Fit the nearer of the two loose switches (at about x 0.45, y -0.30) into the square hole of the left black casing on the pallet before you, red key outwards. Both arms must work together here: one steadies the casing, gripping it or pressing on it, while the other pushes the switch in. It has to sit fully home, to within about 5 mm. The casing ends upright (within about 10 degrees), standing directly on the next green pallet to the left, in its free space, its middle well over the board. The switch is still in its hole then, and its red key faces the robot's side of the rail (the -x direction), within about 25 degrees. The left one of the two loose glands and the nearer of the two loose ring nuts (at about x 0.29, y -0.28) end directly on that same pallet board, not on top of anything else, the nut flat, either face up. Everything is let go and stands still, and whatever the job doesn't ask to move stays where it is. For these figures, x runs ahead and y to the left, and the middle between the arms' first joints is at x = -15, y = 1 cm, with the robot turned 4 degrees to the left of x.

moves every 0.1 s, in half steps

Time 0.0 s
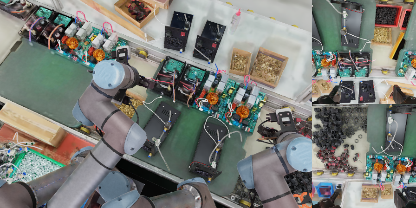C567 R603738323522587543409502541087 L482737377520588544409501541087

R510522504496498502460 L478498488498492501460
R519546509493496503460 L457496475498482501460
R541590520487494505460 L415492453494466500460
R555628529481490506490 L384488436492452501490
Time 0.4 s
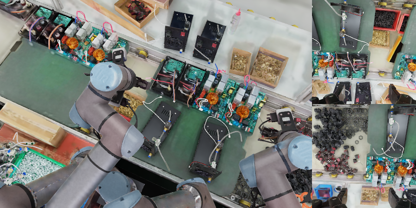C567 R605743324520589541408502540064 L478737374517588544406501535068

R572664537475488508471 L358484420490442502460
R582688542472486510487 L339482411489434500472
R588704546468484511500 L330480404489430500484
R591714547466484512500 L325480402489428500484
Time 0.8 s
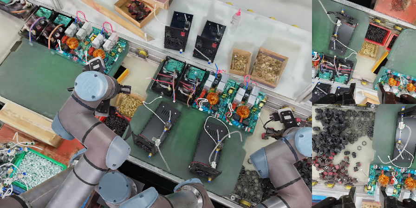C567 R615763329515594532406503535043 L460735364505590542400501509037

R591718547466484512500 L329480402490430502491
R594720548466482512500 L335482406490432502500
R594722548466482512500 L363484421492444501500
R594722548466482512500 L391486435492454501500
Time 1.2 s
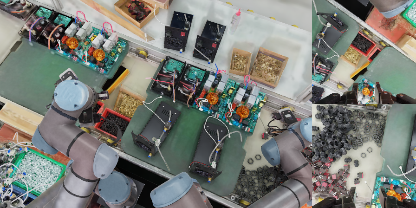C567 R626789335508598519404503528043 L440733353493592538402500482031

R591722547466484512500 L427490455496468500500
R593720546466484512500 L455494471498480501500
R580726540472486510500 L476496484498490501500
R569730536476488510500 L488496492
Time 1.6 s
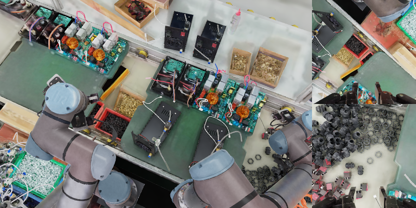C567 R637816340502600506402501521043 L434733349489593536404500472031

R548730526483490507500 L494496496
R530726516489494505500 L497498499
R516700508494496502500
R505676502
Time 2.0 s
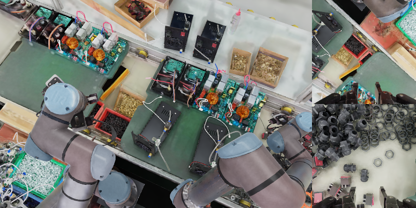C567 R642842343500600500402500518043 L433732349489593535404499471031

R500640500
R500612500
R500576500
R500548500
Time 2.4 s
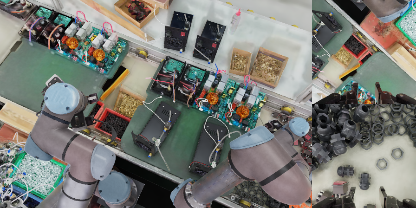C567 R642856343500600500402500518043 L433732349489593535404499471031

R500526500
R497514499
R497506499
hold
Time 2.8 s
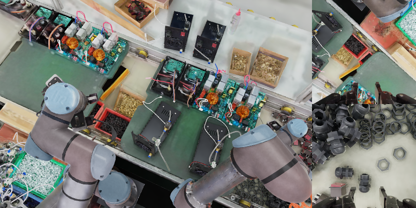C567 R642859343500600500402500518043 L433732349489593536404499471031

hold
R500496500
R500494500
R500494500
R501494502
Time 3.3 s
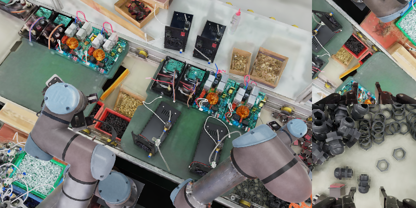C567 R642859342500600500402500518043 L433732349489593536404499471031

R503496501
hold
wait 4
R507516495500502500500
R512532493500504500500
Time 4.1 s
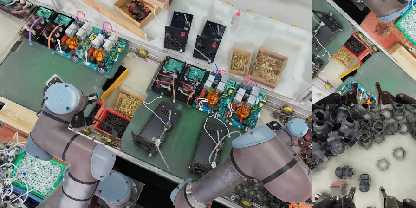C567 R642859343500600500402500518043 L433732349489593535404499471031

R511548491
R508560492
R505562496
R501564497
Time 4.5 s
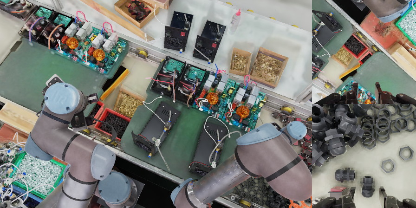C567 R644865342500600500402500519043 L433732349489593535404499471031

R499552498
R499542498
R498528496498502501493
R499518498498500501493
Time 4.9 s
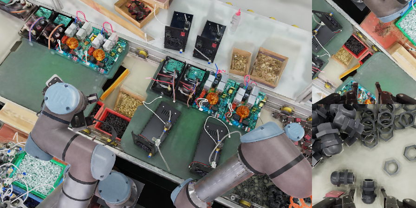C567 R644870342500600500402500520043 L433732349489593535404499471031

R499510498498500501460
R497504499500500500460
R497502499500500500463
R497502499500500500464
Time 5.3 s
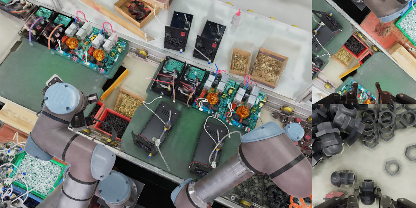C567 R644870342500600500402500520030 L433732349489593535404499471031

R495502498500500500470
R497502499500500500470
R497502499501500502470
R497502499
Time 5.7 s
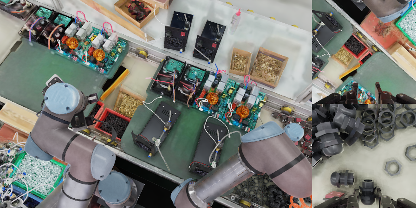C567 R644870342501600500402500520030 L433732349489593535404499471031

R497502499
R497502499
R497502499
R497502499
R497476499
R496450500
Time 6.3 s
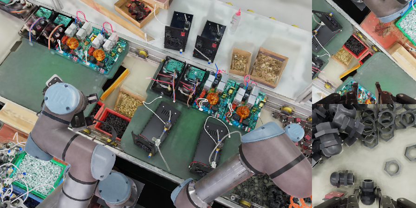C567 R644870342500600500402500520030 L433732349489593535404499471031

R496406502
R497370503
R494332507
R492306512
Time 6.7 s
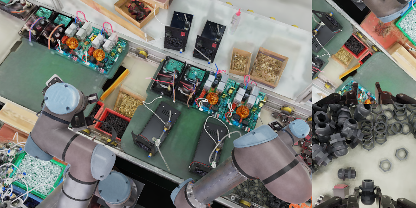C567 R643856342500600500402500520030 L433732349489593535404499471031

R484284520
R478268524
R447276544500496500490
R420286562500492500490
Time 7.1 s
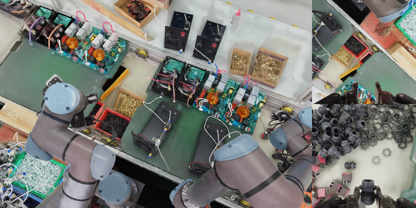C567 R642834344500600500402500520030 L433732349489593535404499471031

R376332586500488500490
R344374604500484500490
R317418617500480500490
R301450626500478500490
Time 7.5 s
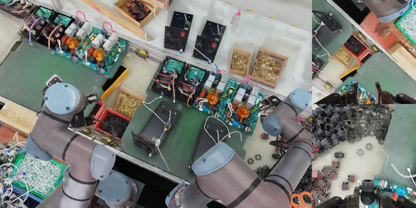C567 R624814357500600500401500513030 L433732349489593535404499471031

R292472630500476500490
R288482632500476500490
R286488630500474500490
R286494630500474500490
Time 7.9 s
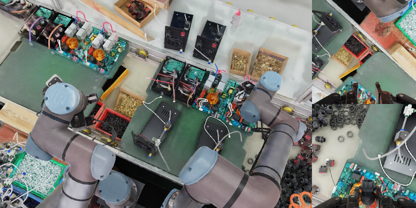C567 R599811373500600500400500503030 L433732349489593535404499471031

R282496628498474501490
R281498624498474501490
R275500615498474501490
R273500610500476500490
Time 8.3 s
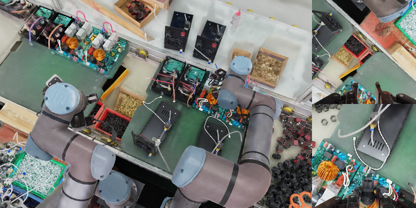C567 R573810388500600500400500492030 L433732349489593535404499471031

R267502601500474500490
R264502594500474500490
R260504585500474500490
R258506575500474500490
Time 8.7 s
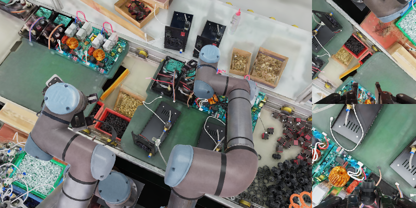C567 R546810400500600500402500481030 L433732349489593535404499471031

R256506565500474500490
R253508557498474501490
R250508546498474501490
R249510537498474501490
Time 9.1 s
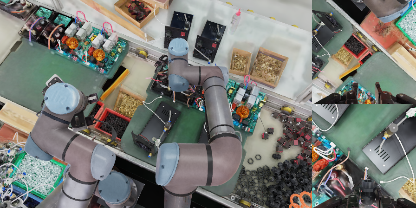C567 R520810406500600500404500472030 L433732349489593535404499471031

R247512527500476500490
R248512518500476500490
R246514510500476500490
R248514503499476498490
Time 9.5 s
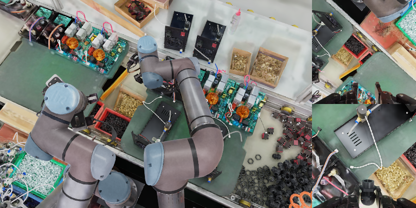C567 R486811410500600500408500461030 L433732349489593535404499471031

R248516499499476498490
R247516497499474498490
R248516494498474501490
R248516492498474501490
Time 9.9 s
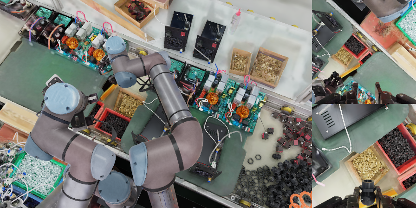C567 R456813410500600500412500452030 L433732349489593535404499471031

R250522492498476501490
R251528491500476500490
R282552491500480500490
R312576490500484500490
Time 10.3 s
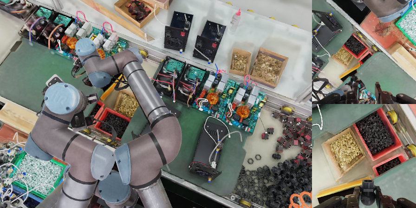C567 R427816410500600500418500443030 L433732349489593535404499471031

R359608489499488498490
R394630490499492498490
R424644490
R445648493
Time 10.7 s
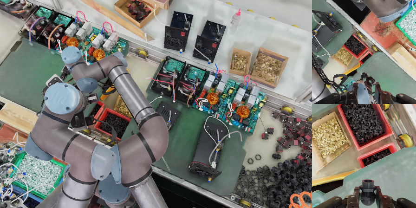C567 R414827409500600500420500440030 L433732349489593535404499471031

R463632494
R476614495
R487590495
R492570497
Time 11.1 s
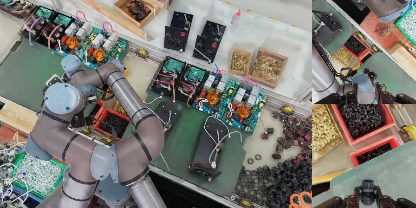C567 R409843409500600500420500440030 L433732349489593535404499471031

R497548497498500501514
R499532498498500501513
R499520498498500501513
R499514498500500500513
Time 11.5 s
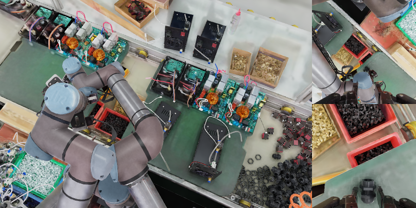C567 R409847408500600500420500440039 L433732349489593535404499471031

R500510500500500500507
R502506499
R502504499
hold
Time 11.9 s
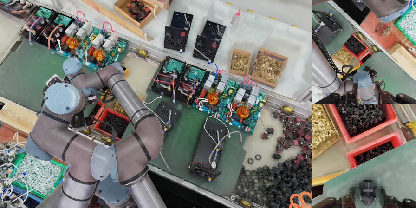C567 R409848408500600500420500440043 L433732349489593535404499471031

hold
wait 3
R500472500
R500448500
R509400501
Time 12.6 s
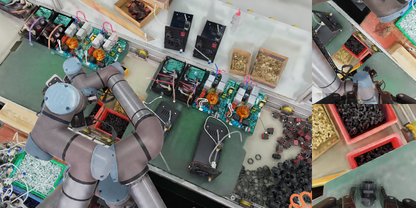C567 R409848408500600499420500440043 L433732349489593535404499471031

R515354505
R537320506500502500500
R559298506
R603312507500516500500
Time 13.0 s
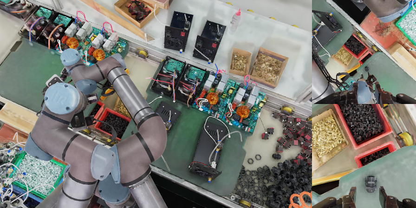C567 R412831408500600499420500440043 L433732349489593535404499471031

R642334508500530500500
R681382507499546503500
R708424506499560503500
R724456506499568503500
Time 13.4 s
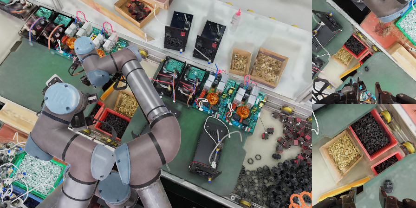C567 R433813410500600499411500454043 L433732349489593535404499471031

R734474504499574503500
R738484505499576503500
R740488504497576503500
R740492504497576503500
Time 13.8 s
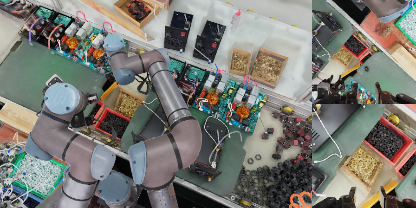C567 R462811411499600498401498484043 L433732349489593535404499471031

R740492504497576503500
R739494502496578502500 L520514500496492495500
R740494500498578501500 L541528500489484489500
R740494493498578501500 L584554500477468481500
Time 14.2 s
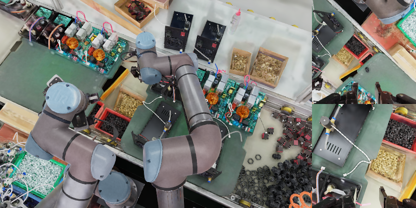C567 R490810412497600497401498516043 L435733349490593534405501469031

R739496487499578503500 L619580500467454473500
R740496478499576503500 L653602499458442468500
R739498470499576503500 L677616498450432462500
R738500462499576503500 L687632491447428461500
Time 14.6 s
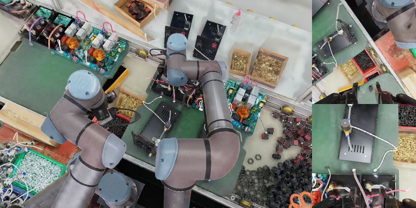C567 R516810410496600498409497542042 L449742349495598520413506452031

R734502454499576503500 L692642487446428460500
R732502444497576503500 L674660471450432462500
R732504438496576502500 L655676457453438465500
R728506429496574502500 L623688442461448473500
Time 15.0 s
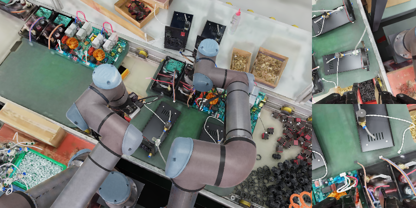C567 R548811404494600498430497571042 L473763347511599498434505425031

R728506422498574501500 L596696430467458477500
R724508413498572501500 L569680432475468482500
R721508406499572503500 L550662438481476486500
R718510398499572503500 L531630455487484490500
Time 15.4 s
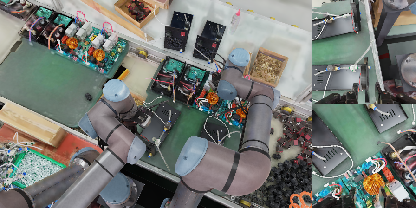C567 R575812394493600499454498589042 L483784339520597488446501416031

R716512395499570503500 L518606471493490494500
R713512392498570501500 L510572483497494497500
R712512390498570501500 L504546490
R711514388498570501500 L502524495
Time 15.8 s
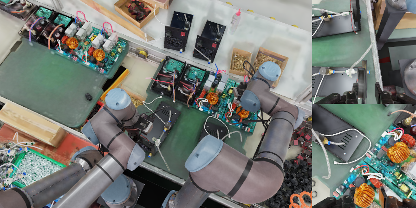C567 R598814383492600500479499598042 L484794337522597487449500414031

R711516388498568501500 L501512497
R704542391498566501500 L501506497
R695570397498562501500
R657620415499548503500
